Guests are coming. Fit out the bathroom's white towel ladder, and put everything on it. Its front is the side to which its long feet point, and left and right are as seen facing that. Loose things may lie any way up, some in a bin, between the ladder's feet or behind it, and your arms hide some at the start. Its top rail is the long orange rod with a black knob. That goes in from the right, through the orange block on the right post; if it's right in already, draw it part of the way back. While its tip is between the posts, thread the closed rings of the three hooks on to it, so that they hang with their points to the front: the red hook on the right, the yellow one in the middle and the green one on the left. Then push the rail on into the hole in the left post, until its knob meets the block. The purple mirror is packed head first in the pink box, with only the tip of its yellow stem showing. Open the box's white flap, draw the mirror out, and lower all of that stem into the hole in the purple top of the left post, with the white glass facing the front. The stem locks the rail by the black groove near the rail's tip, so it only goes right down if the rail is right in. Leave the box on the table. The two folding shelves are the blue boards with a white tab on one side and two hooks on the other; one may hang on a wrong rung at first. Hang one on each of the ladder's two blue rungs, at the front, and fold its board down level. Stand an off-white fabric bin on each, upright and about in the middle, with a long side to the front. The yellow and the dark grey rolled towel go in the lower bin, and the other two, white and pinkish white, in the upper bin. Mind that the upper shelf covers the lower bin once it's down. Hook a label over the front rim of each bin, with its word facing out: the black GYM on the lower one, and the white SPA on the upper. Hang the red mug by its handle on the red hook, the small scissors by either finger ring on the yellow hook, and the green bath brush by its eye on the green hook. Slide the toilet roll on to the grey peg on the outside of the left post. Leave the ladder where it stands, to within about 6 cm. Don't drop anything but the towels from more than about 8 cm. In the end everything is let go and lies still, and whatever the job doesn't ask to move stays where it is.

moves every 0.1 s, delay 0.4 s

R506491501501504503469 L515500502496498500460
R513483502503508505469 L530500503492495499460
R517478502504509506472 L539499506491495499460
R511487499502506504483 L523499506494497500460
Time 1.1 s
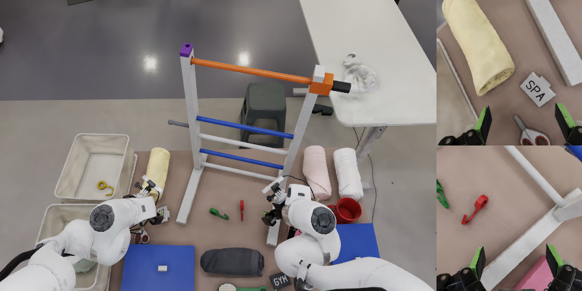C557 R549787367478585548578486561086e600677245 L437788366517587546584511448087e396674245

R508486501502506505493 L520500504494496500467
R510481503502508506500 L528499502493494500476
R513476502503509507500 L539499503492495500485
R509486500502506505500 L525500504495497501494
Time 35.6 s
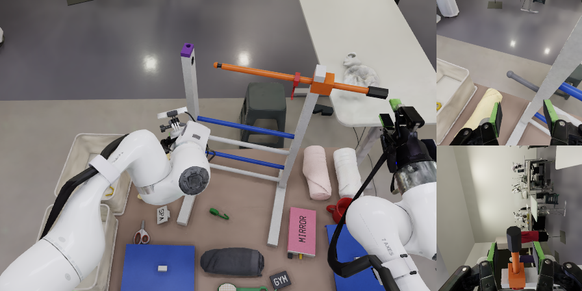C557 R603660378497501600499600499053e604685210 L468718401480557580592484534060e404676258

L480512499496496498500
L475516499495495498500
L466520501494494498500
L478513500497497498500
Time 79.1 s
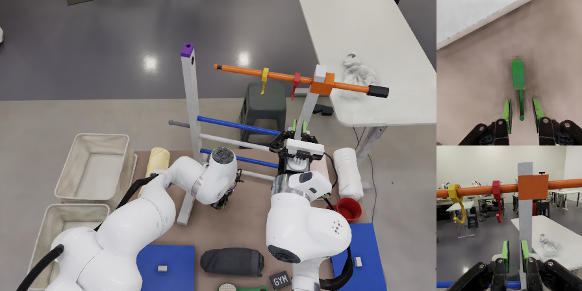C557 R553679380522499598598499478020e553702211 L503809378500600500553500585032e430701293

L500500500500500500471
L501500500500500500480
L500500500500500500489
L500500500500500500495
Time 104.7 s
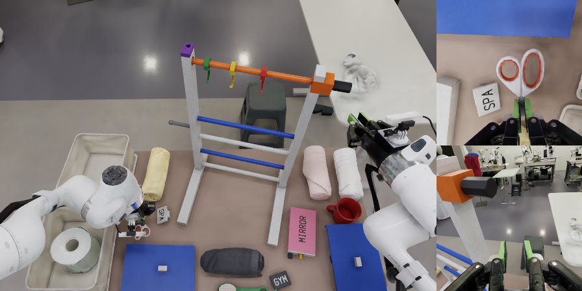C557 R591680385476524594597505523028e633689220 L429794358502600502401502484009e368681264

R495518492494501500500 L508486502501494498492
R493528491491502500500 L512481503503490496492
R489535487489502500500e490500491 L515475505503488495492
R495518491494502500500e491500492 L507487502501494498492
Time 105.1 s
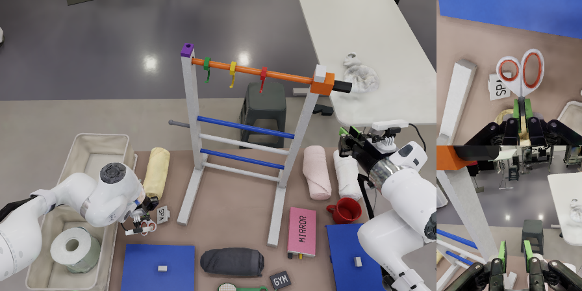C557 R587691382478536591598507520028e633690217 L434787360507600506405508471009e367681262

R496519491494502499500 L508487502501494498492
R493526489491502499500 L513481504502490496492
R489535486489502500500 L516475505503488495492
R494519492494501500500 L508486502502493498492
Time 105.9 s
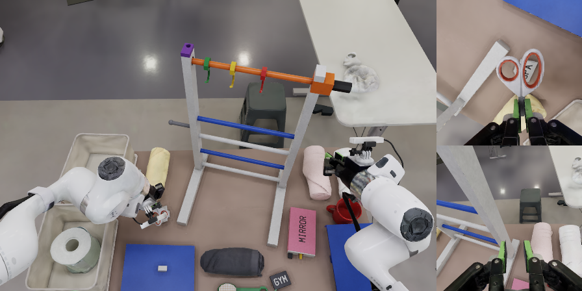C557 R582711374483556581599510513028e630690213 L443773363514598514416519449009e367680258

R496518491494502499500 L507487503501493497492
R494525487492502499500 L510482504502490496492
R490534483490502500500 L515475505503489495492
R495518491494501500500 L509486502501493498492
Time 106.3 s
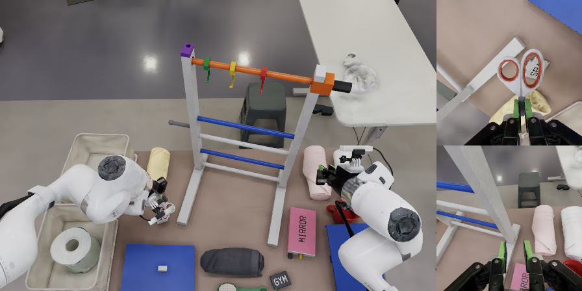C557 R579723369485566574599511510028e629690212 L448765365516597520425525439009e368680256

R495518490494502500500e492498498 L507487504501493497492
R493525486491502500500e491497499 L510482505502490496492
R491534483489502499500 L515475505503489495492
R495518492494502499500 L508486503501493498492
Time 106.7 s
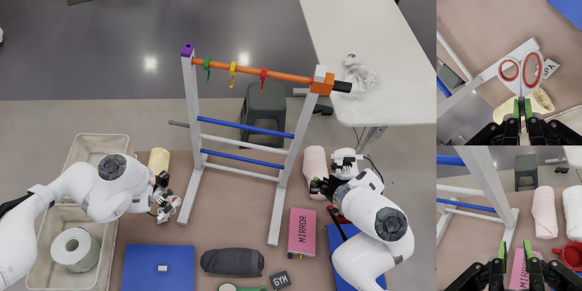C557 R576733364488574567599511506028e628690212 L453758366519595525435531431009e369679255

R495517491495502500500 L507487504501493497492
R494525486492502500500 L510482505501490495492
R492533481490502499500 L515475505503489495492
R494518490494502500500 L509486503501494498492
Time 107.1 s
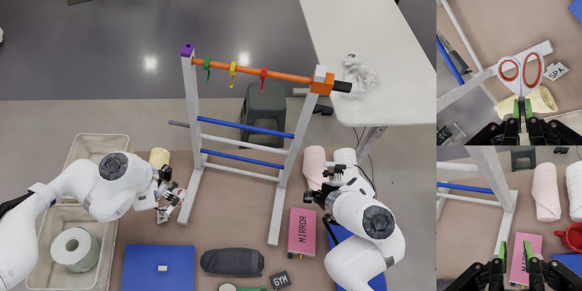C557 R574743358490581558599511502028e626689212 L457751368521593530446536424009e371678254

R494517490494502500500 L507487504501494497492
R494525485491502499500 L509482506501490495492
R491532481490502499500 L514475506503489494492
R494518490495502500500 L509487503502493497492
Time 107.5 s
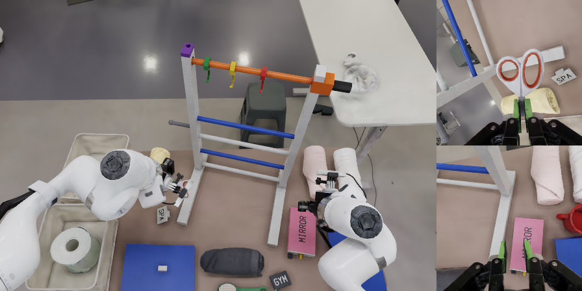C557 R572752353493587549600509498028e626689213 L462743369523591535458541419009e373678253

R496517489494502500500 L507488504501493497492
R494524483491502500500 L509482506501491495492
R491531479490502499500 L515475506502489494492
R494518489495502500500 L508487504501493497492
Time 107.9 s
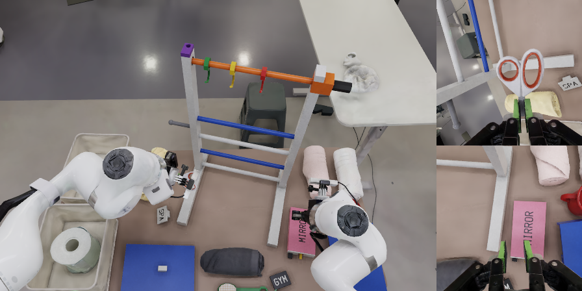C557 R569762347495592539600508494028e625687215 L466736371524589540472545416009e375677252

R495517488494502500500 L506487504502494497492
R494523483491502500500 L509481506502491495492
R492531478490502499500 L514475506503489494492
R494517489495502499500 L508487504501493497492
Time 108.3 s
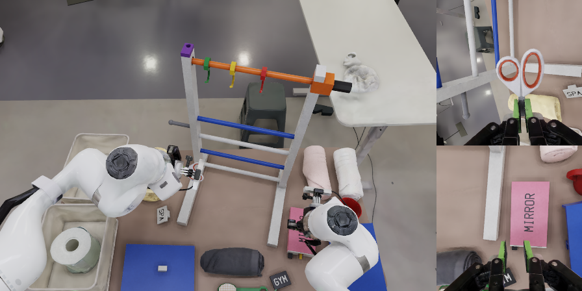C557 R568770341497595530599506491028e624686217 L470729373525586544485548414009e378676252

R495516487494502499500 L506487504501494496492
R495522482491503500500 L508482506501491494492
R492531477490503499500 L514476506502489493492
R495518488495501500500 L509487504501493497492
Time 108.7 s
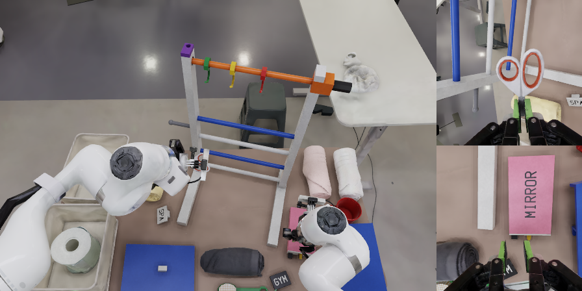C557 R565780333499598518599503487028e622684221 L474722375525583550500551414009e381676251

R497505498 L508483506502492496492
R500499501 L511474508502488492492
R500500500 L512477506503491494492
L513481506502491494492
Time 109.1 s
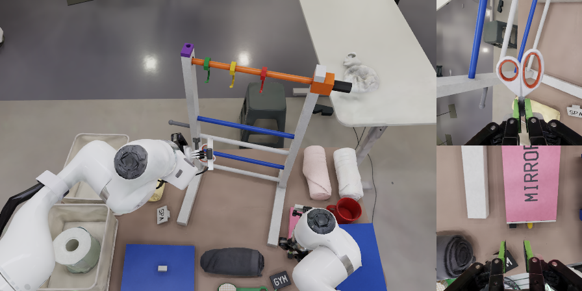C557 R564789326502600507599500483028e621682225 L478715377526580554514552416009e385675252

L512475509502487490492
L510477507502491493492
L512481506502491494492
L513476509503488490492
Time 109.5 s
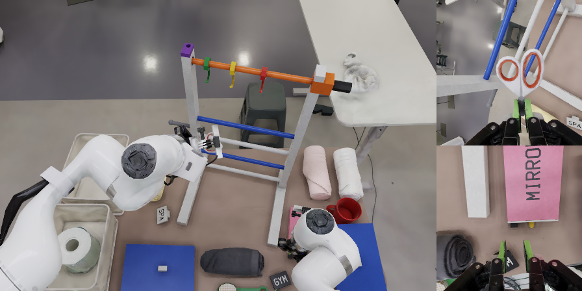C557 R563790326501600507599500483028e620682226 L483707379525577559528553420009e388675252

L511478507503491494492
L511481507502491494492
L512476510502488489492
L511479508503492492492
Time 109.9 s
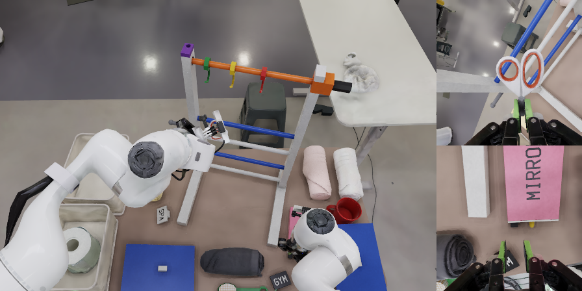C557 R563790326501600507599500483028e620682225 L487699381525572564546550426009e392675253

L511484507502493494492
L509483508502491492492
L511478509502491492492
L507490504501495496492
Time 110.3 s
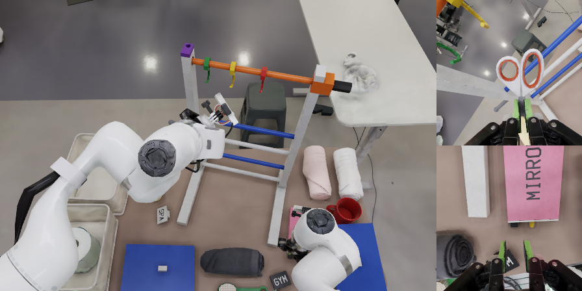C557 R563790326501600507599500483028e620682225 L493688385524565572564545438009e398675255

L504492505501496497492
L504491505501495496492
L506490506502496496492
L506493505501497497492
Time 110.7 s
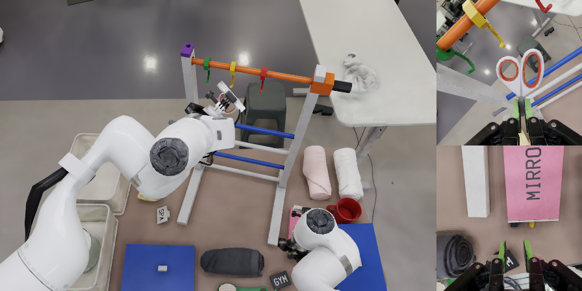C557 R563790326501600507599500483028e620682225 L497682388522562576575539446009e403676257

L503493504501497497492
L503492503501497497492
L504494503501497498492
L504494503501497498492
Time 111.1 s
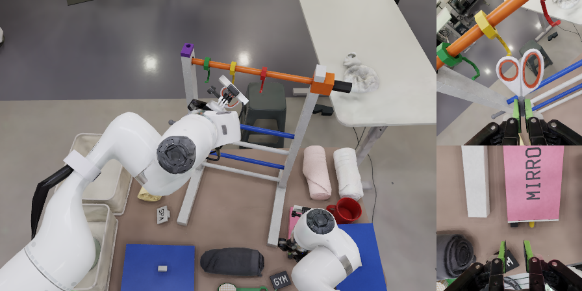C557 R563790326501600507599500483028e620682225 L499679390521559578580535451009e405676259

L502495503
L500497501
hold
hold
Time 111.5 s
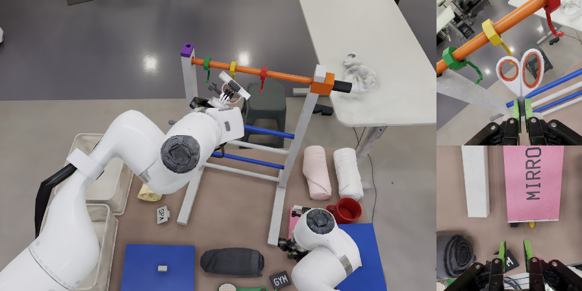C557 R563790326501600507599500483028e620682225 L501676391521558579583533454009e407677260

hold
L501505506
L503512511
L505515514501501500492
L505514513
L502510510
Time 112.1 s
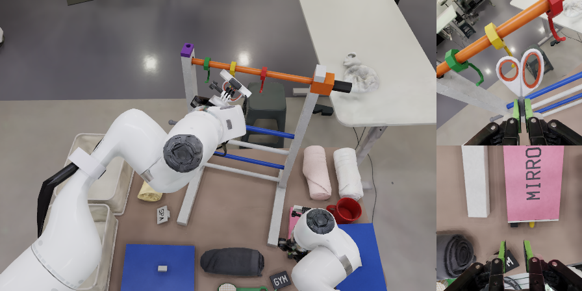C557 R563790326501600507599500483028e620682226 L501676392520557580584532456009e408677260

L502508508
L503507508501500500492
L502507508
L502507509506500498492
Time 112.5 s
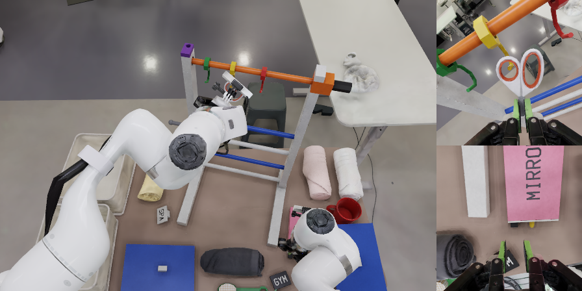C557 R563790326501600507599500483028e620682226 L502681396520557580583533455009e410678262

L503507509509500497492
L502509508511501497492
L501507508510500498492
L500503504506500498492
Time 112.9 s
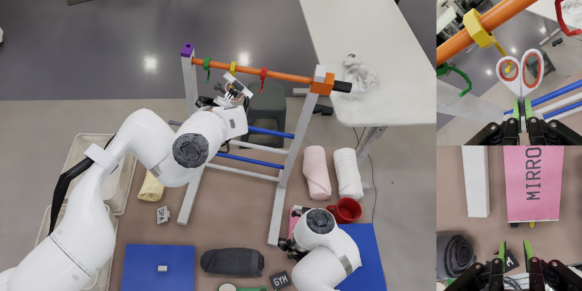C557 R563790326501600507599500483028e620682226 L503685399520556580583533456009e412678264

L501503504506500498492
L501501505508500498492
L501504506509500497492
L502503506510500497492
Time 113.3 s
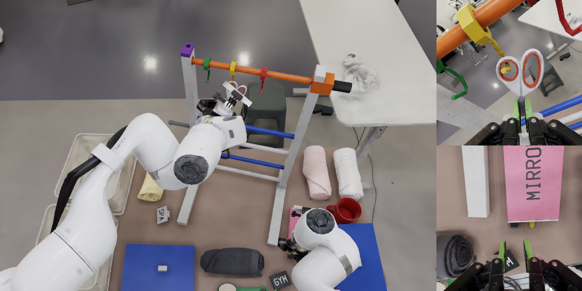C557 R563790326501600507599500483028e620682226 L504688404522543587584537461009e411678264

L501501507512500497492
L502503507512500497492
L502502504508500497492
L501499501503500499492
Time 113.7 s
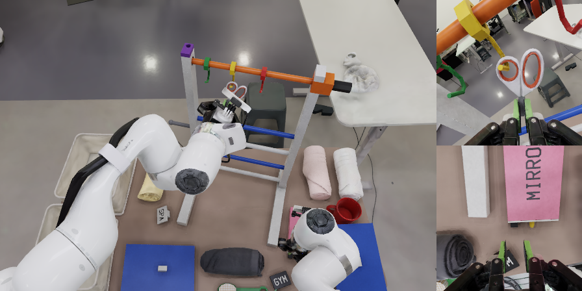C557 R563790326501600507599500483028e620682226 L505689406523533592585538465009e411678264

L500497500
hold
hold
hold
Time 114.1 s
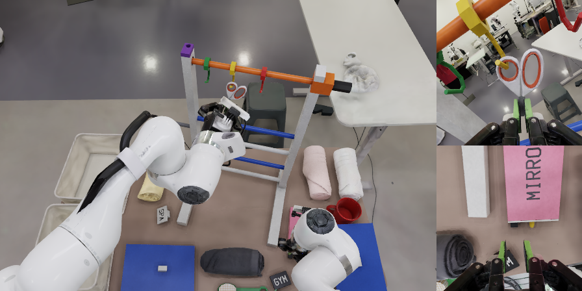C557 R563790326501600507599500483028e620682226 L505690408524520595587540470009e412679265

hold
R500499499 L500500500500500500521
R499498499 L500500500500500500521
L496498485500500500520
L492495471500500500511
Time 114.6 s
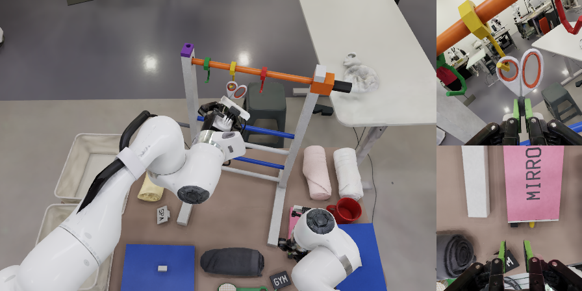C557 R563790326501600507599500483028e620682226 L505690408524519595587540470009e412679265

L491494471
L495501474497499497525
L500510474493499495525
L506518475487498494522
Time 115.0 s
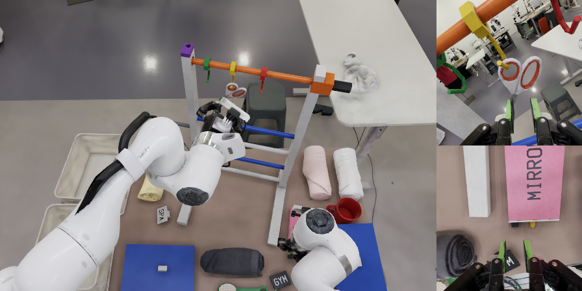C557 R563789326501600507599501483028e620682225 L505690407524520595587540470027e411679265

L508522484484498492513
L513529492483498492500
L515528491484498491500
L514525488483498491500
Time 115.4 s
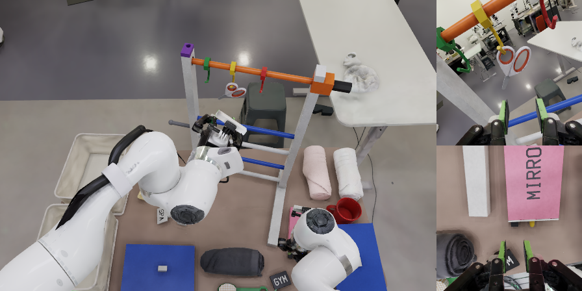C557 R563789326501600507599500483028e620682225 L504690393525525594589532468045e403676258

L512525489483498491500
L513526490483498492500
L514526489483498492500
L514525489483498491500
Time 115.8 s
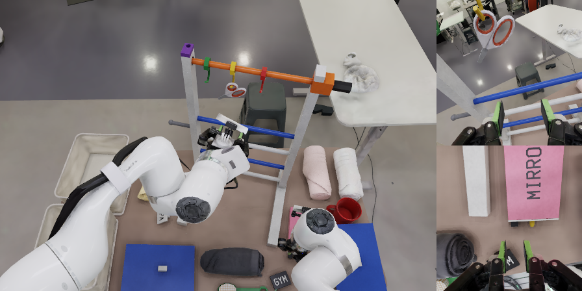C557 R563789326501600507599500483028e620682225 L509702387526544586593511466054e404676258

L513525489484498491500
L513526489484499491500
L514526488483499491500
L514525489483499491500
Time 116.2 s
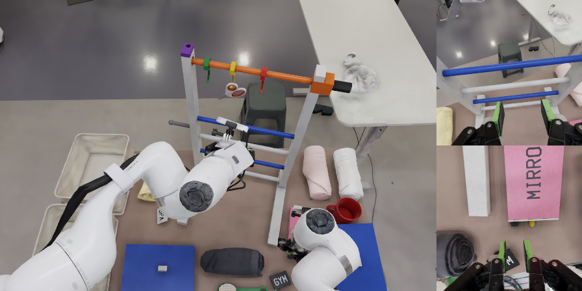C557 R563789326501600507599500483028e620682225 L514713382531560574594490469054e406676259

L514526488483498491500
L515525488484498490500
L514525488484498490500
L514525488484498490500
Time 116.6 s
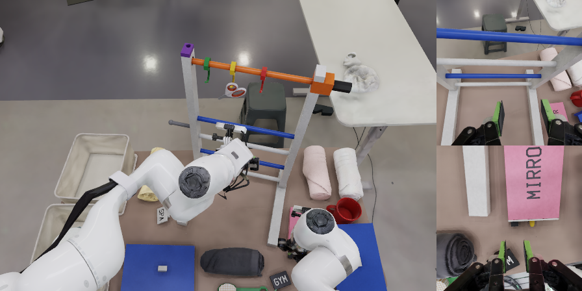C557 R563789326501600507599500483028e620682225 L520724377538572558592470477054e409677260

L515526487484498491500
L515526487484498490500
L515525487484498490500
L514525487484498490500
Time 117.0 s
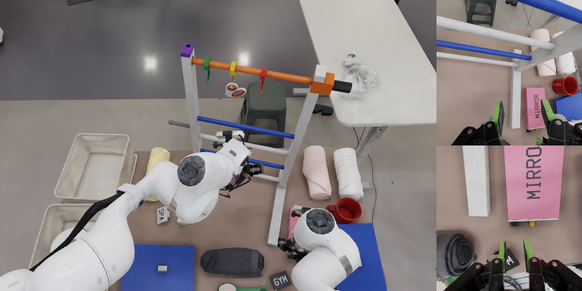C557 R563789326501600507599500483028e620682225 L525733373546577543588454488054e412678261

L515525486484497490500
L515525487484497489500
L515526486484497490500
L515525486485497490500
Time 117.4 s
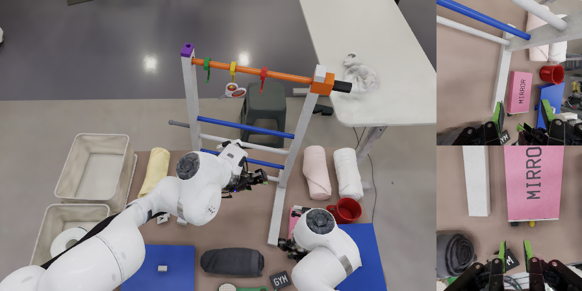C557 R563789326501600507599500483028e620682225 L532746366558578524579439507054e417680264

L515525486485496490500
L515526486485496489500
L515526485484496489500
L516525485485496489500
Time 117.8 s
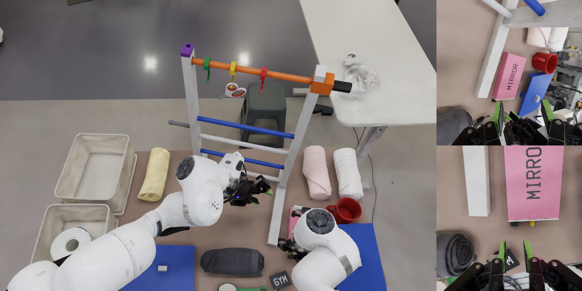C557 R563789326501600507599500483028e620682225 L538757360568572509568432527054e421682266

L515525485485495489500
L514523486486495490500
L511520488489496492500
L509514491491497494500
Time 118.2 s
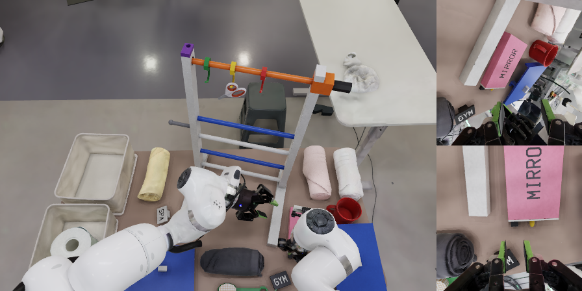C557 R563789326501600507599500483028e620682225 L543766354577563500557431545054e425684269

L505507495495499496500
L504507496496499497500
L505507496495498497500
L506510494495498497500
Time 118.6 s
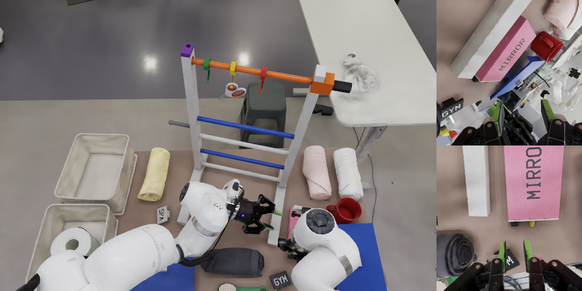C557 R563789326501600507599500483028e620682225 L550777347586550494542435563054e429688273

L504507496497499497500
L503505497497499497500
L503505497496499498500
L504506496497499498500
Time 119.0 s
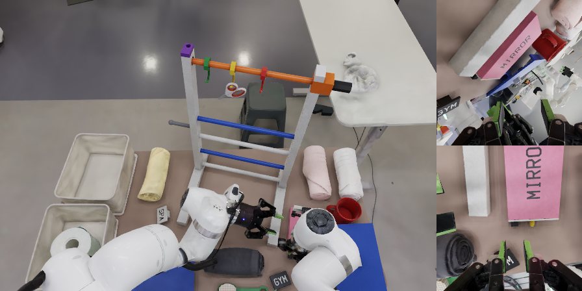C557 R563789326501600507599500483028e620682225 L552780345589546492538438569054e430689274

L503505497497499498500
L502503498
hold
hold
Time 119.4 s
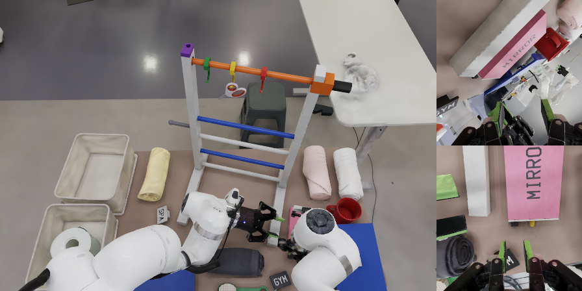C557 R563789326501600507599500483028e620682225 L553783344590542492535440572054e431690275

hold
hold
R501514501 L494498501
R501528503 L489495501
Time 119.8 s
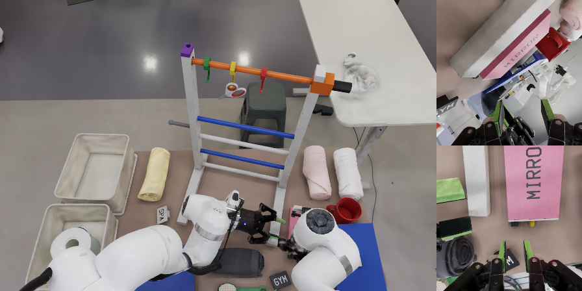C557 R563789326501600507599500483028e620682225 L553784343591541492533441574054e432691276

R500534504 L485494500
R499527505 L487495499
R500518503 L491497499
R501516503 L496499500
R501514503
